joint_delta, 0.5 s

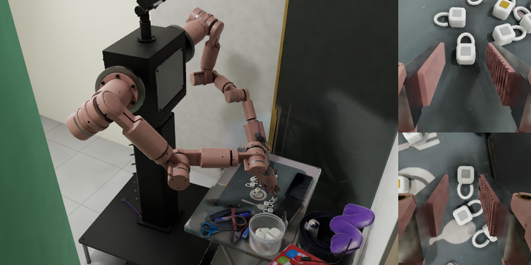R joints -50 105 87 -50 17 68 -44, 518 0 55, 18 40 -90, 91 -42 0, 27. L joints -73 -91 123 -114 0 49 5, 436 194 31, 47 -52 -71, -74 -67 0, 37. Torso joints 20. Base. Camera 687 -1160 1124, -32 76 -57, 92 38 0

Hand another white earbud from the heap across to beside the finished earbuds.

R500500500500500500500499 L487491499529499487501499
